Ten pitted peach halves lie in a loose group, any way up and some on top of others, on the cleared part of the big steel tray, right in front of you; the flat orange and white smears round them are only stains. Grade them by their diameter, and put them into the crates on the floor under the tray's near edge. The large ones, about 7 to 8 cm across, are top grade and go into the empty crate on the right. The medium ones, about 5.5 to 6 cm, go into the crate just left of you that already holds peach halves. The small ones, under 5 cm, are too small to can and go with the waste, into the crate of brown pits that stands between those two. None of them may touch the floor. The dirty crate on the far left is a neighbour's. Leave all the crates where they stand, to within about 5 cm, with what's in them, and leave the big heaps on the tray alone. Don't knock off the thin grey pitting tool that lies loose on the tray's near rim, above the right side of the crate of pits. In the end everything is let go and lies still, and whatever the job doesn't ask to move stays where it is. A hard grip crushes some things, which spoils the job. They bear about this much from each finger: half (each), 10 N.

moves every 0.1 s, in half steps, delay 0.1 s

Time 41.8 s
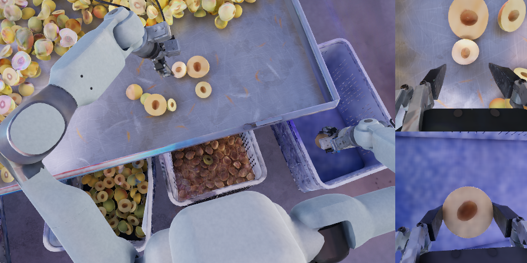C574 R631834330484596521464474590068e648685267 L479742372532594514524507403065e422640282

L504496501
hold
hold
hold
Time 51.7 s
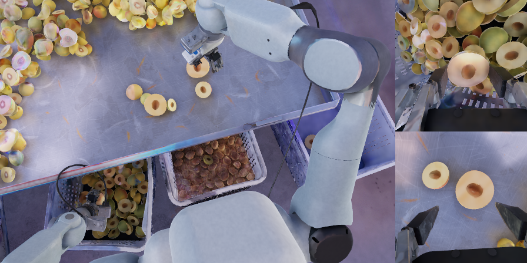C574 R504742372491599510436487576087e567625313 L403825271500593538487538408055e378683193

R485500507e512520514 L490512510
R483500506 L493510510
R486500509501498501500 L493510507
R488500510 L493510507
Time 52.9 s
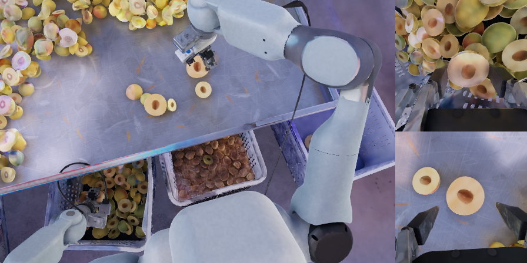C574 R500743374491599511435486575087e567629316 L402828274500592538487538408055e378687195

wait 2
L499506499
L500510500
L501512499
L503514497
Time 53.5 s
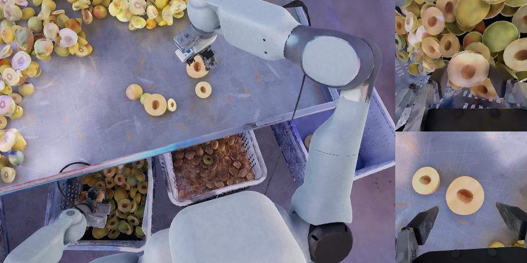C574 R500743374491599512435485575087e568630316 L402829274499592538487538408055e378688195

Re516512507 L501516496
Re517514508 L500514494
R496502496 L501512493
L501514493
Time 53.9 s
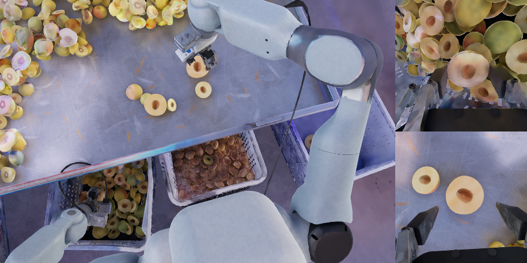C574 R500742374491599511435485575087e569631317 L401831275499592539487538409055e378690195

L504516493
L503516491
L500500500
R500500500 L500500500500500500500
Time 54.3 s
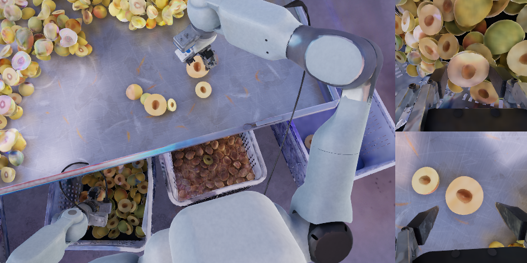C574 R499742374491599512435485575087e569631317 L401832275499592539487538409055e379691196

hold
L501502496
R500524503 L501502493500500500514
R499548504 L501502493500500500513
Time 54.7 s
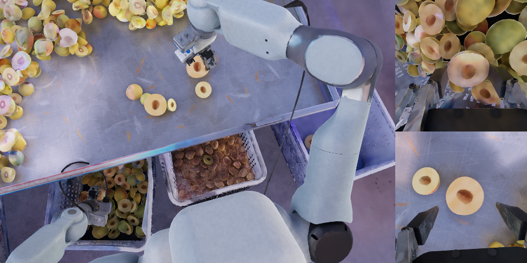C574 R499744374491599512435485575087e569632318 L401832276499592540487539409058e378690196

R500560503 L504492487497500500509
R500562503 L504486482
R497550503500500500495e502536518 L509464479
R499540501500500500495e506534517 L515448473
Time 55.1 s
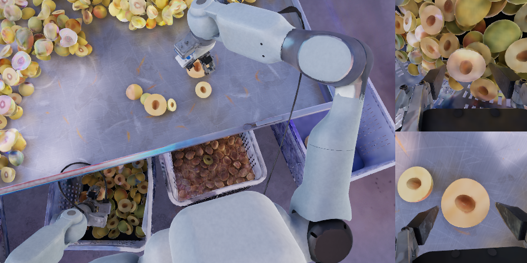C574 R499755375491599512435485575086e568637320 L401828273499592539487538409066e378686194

R494524500499500501495 L516446471
R496514502500500500495 L519450474
R497506503500500500495 L514472483
R497502500500500500495 L510492493
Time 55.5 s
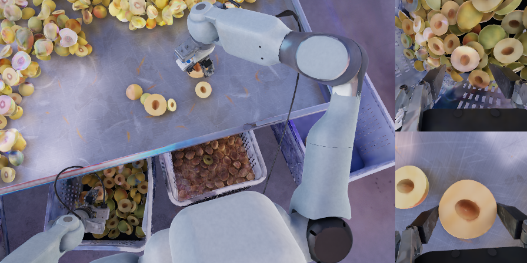C574 R499759375491599512435485575080e569641322 L403819269499592539487538409066e378677192

R497500500500500500495 L506502497
R497500500500500500495 L503502497
R497500500500500500495 L503502497
R497500500500500500495
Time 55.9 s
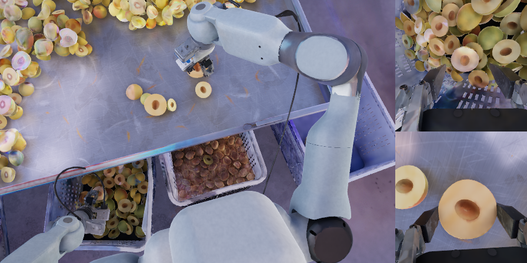C574 R499759375491599511436485575077e568640322 L403819269499592539487538409066e379674191

R499476499500500500508 L512460487500500497500
R499452499 L521418475500500494500
R497422503e521476487 L531392485498502490500
R496410504e525474485 L541386503498502484500
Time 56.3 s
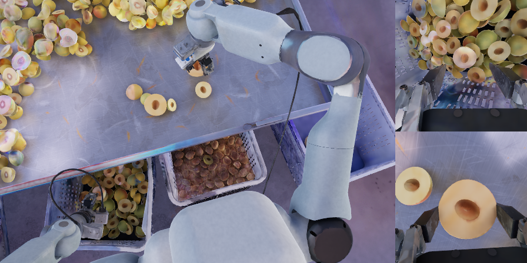C574 R499751374492599511435487575077e569638321 L407807263503593536489537408066e380665190

R496440507 L524424518501502490500e516432498
R497476506 L505470515e504472510
R503496503 L500496506
R504498501 L499496507
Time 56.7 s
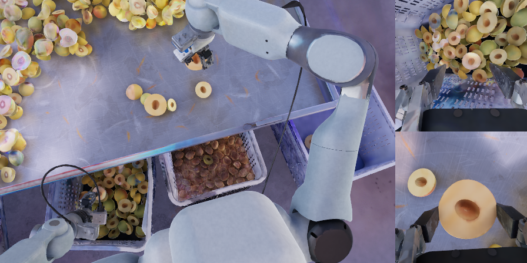C574 R498744375491599511435486575077e571636320 L410798265508593536490537408066e383654189

R503498503 L497496509
R503498503 L497496509
L499496504
hold
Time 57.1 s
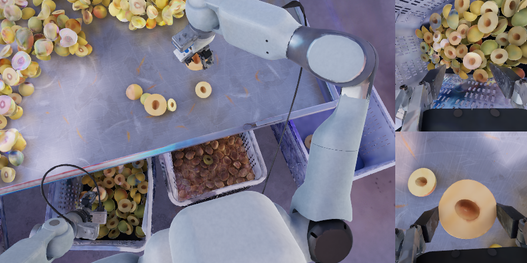C574 R498744375491599511435486575077e572636320 L410797266507593537490537408066e383654189

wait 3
R517498497 L504488501500504500500
R534494494499502499500 L508478500499506499500
R553492487496504499500 L511464503499508499500
R563490483 L516454504500508497500
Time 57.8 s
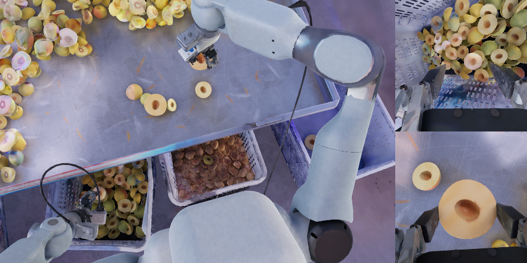C574 R505743374492599510437487576077e577635318 L411793265510593535487536408066e384650188

R570490484496504499500 L517450505500510497500
R567492481493504499500 L517452502499510499500
R566492483494504500500 L518450504499510499500
R568490484496504499500 L518450504500510497500
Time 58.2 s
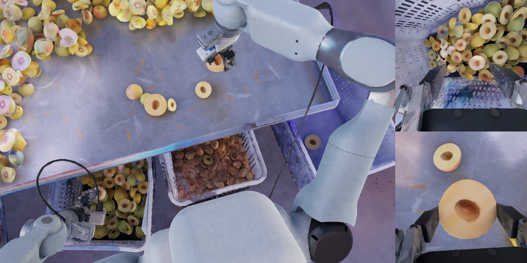C574 R519741371493599507439490579077e587633314 L415784265514593533481536408066e388642186

R567490481496504499500 L517450505500510497500e524456498
R565490481496504499500 L516452504499510499500e524456501
R567490481494504497500 L517454502499510499500
R566490483496502499500 L518454501499510499500
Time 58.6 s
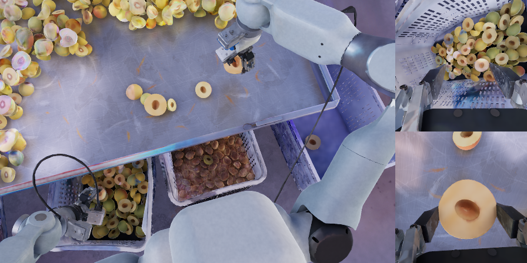C574 R533738368494600504442493581077e598632310 L419774266518593531476535410066e393634185

R568490484494504500500 L517452502499510499500
R567490481494504500500 L516450504499510499500
R566492483496504499500 L516450504499510499500
R566492480496504499500 L516452504499510499500
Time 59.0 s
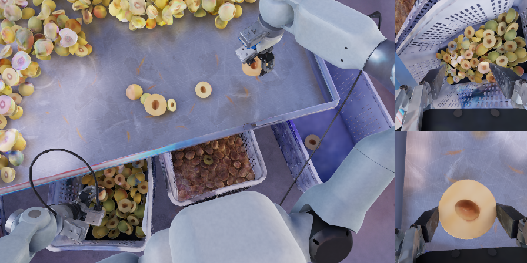C574 R547736365495600501444496583077e607631304 L423764266522593528470534411066e399627182

R565492479497504500500e534488464 L516452507499510499500
R565492479497506500500e533486462 L517452508500510500500
R567494476497506500500 L517454511500512500500
R566496474497506500500 L520456511500514500500
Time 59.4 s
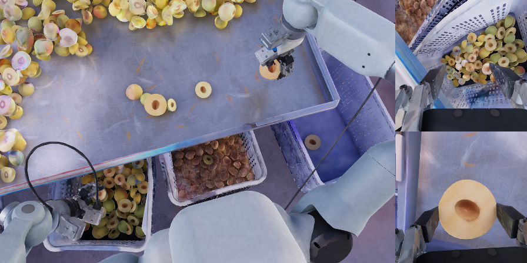C574 R561735361495600499448498585077e615631297 L427755266526593525464533413066e404623180

R563498472 L520456516501514501500e518480501
R563498472499504501500e536492454 L520456519501512501500e517480502
R563498469500506503500e533490451 L525462521502514504500
R564498470500508500500 L526466525503516506500
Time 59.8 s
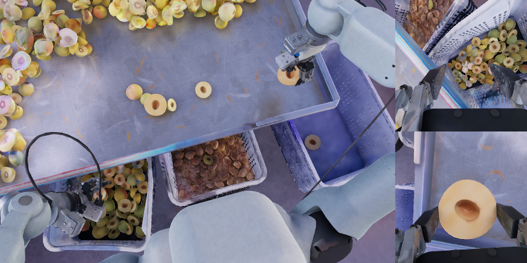C574 R575734355495600499451499587077e624632288 L431746270527594523456533417066e406620181

R563500469500506500500 L528472529503516506500
R561500467501506501500 L528474532502516507500
R560500466502506504500e533502443 L531480537504516507500
R557500466500506503500e523492444 L529482542504516507500
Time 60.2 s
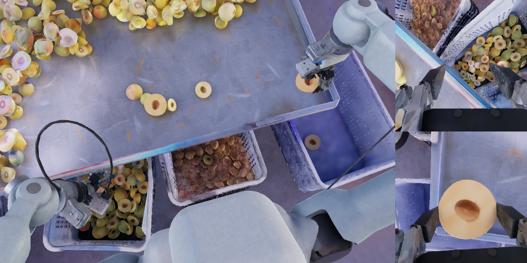C574 R588735349493600499456497590077e632634277 L437741276525594522445533423066e404619185

R563500466500508500500 L531488540504516507500
R563500466501508501500 L528490543506516508500e473512543
R560502466503506503500e514490442 L527492542504514510500
R559500467503506503500e500470445 L527494545506514508500
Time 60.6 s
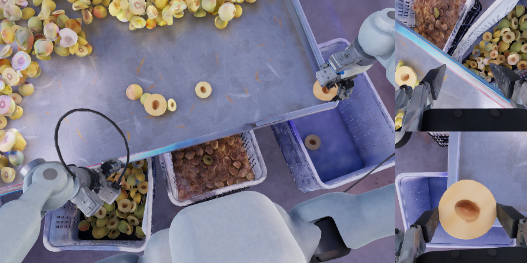C574 R600735343492600501460496592077e637634266 L443739284522595522435531430066e400620193

R566500463500508500500 L527496545506514508500
R564502464500508503500 L527496545506514508500
R564504467501506501500e492474454 L527496545504514510500
R564506470503508500500e483466459 L527496545504514510500
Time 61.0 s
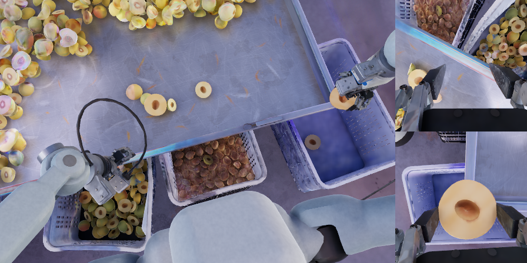C574 R613735336491600502464495593077e637631256 L449738292518596523427529439066e399618205

R566512469501508499500 L529498545506514508500e504490562
R563522469501506501500 L529498545506514508500e504494559
R559530476503502500500 L529498542504514507500
R558536480504502498500e500498483 L528498543506514508500
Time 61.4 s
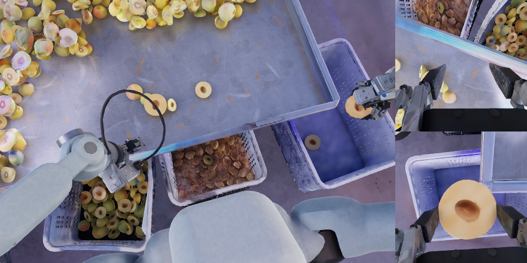C574 R626740331491600504468493594077e637628250 L455737301515596525419526447066e402615218

R548548487504500498500 L529500545506514508500
R545556490504500496500 L531500543504514507500
R530562498506498497500 L531500543503514506500
R521566501504494498500 L531500543506514506500
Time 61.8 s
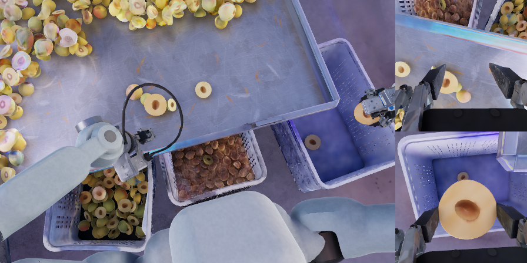C574 R635750330494599509467490594077e638631250 L461738309513596526413523457066e407612230

R513568504504492498500 L532502544506514506500
R513570507504494496500 L532502542503512506500
R513570507504494496500 L534502543504512504500e517506552
R510570507503494497500 L534502543504514504500e514510549
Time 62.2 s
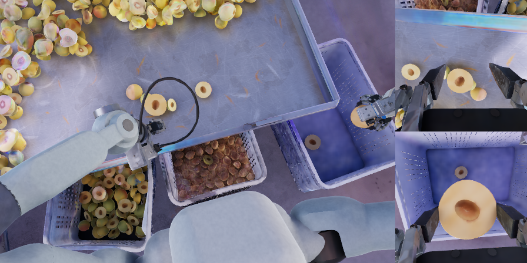C574 R638764332496599513461487591077e641637253 L468738317512595528408521467066e412611240

R513570507503494497500 L534504540504514504500
R513570510504494496500 L534504543504512504500
R514570508504496496500 L535504542503512503500
R512570508504494496500 L535504542504514504500
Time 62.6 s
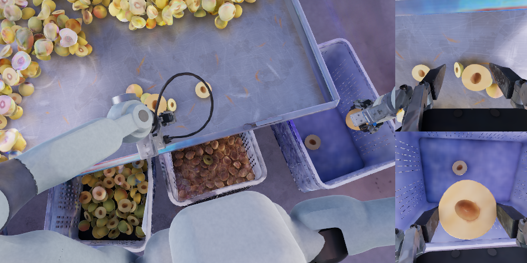C574 R640779335498599516456485589077e644645258 L475739324512595529405519476066e417612249

R514570508504494496500e508536527 L534504540504512504500
R513570510504494496500e508540527 L535504539502512504500
R516570510504494496500 L535504542503514503500e514518544
R512568511504494496500 L536504543504514504500e507524542
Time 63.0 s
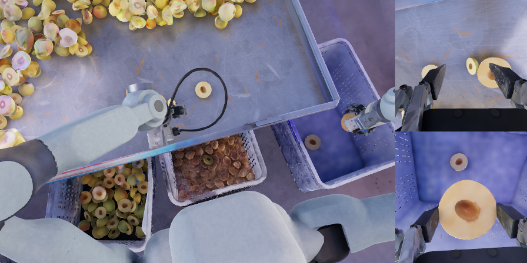C574 R643793337500598519451483586077e647654262 L482740332512595530402516486066e422613258

R516568510504494496500 L535506539503512503500
R513570510504494496500 L539504540503512503500
R514570511504496496500 L535504542503512503500
R514568511506494497500 L536504540503512503500e507532539
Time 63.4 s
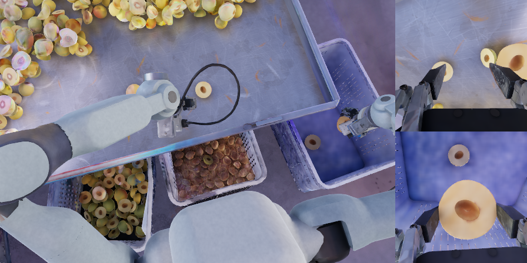C574 R645807339503597522446483583077e648666265 L489742339512595530401514496066e425617266

R516566512507494496500 L535504542503512503500e498538540
R517568511506496494500 L539504540504512501500
R509542503 L522502526504506501500
R510536504501498499500 L519502521501506501500e495526523
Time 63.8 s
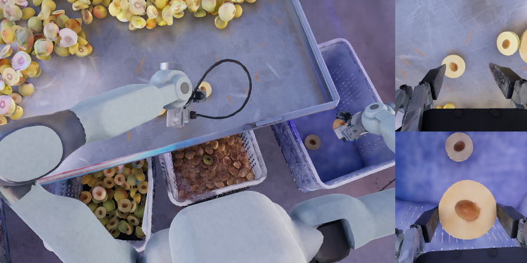C574 R647820341504597526443481580077e649678266 L496743345512594531401512504066e427623273

R514538511503496497500 L519502526501508501500e492534526
R507542507503496497500 L523502528501506499500
R504522504 L513500518
R506518506 L512500514501504501500e492524514
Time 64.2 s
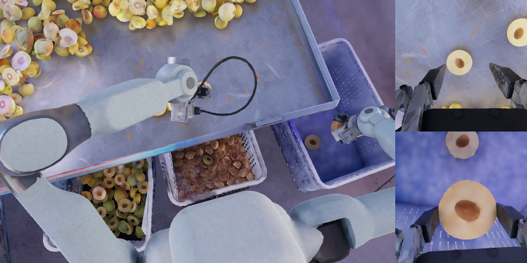C574 R649827342505596527440481578077e648685266 L499743349513594531401511508066e427627276

R507520507501498499500 L510500515e488530516
R503520506 L512500514501502499500
R504514504503498500500 L507500513
R504512504 L506500511501502501500
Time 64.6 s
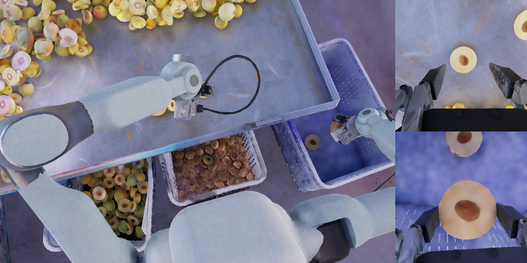C574 R650830344506596529439480577077e648688266 L501744351513594531401510511066e426631279

R504514501 L507500510e490524513
R503514500 L507500510500502500500e485530513
R503512500501498499500 L507500510500502497500
R503508503 L503498511
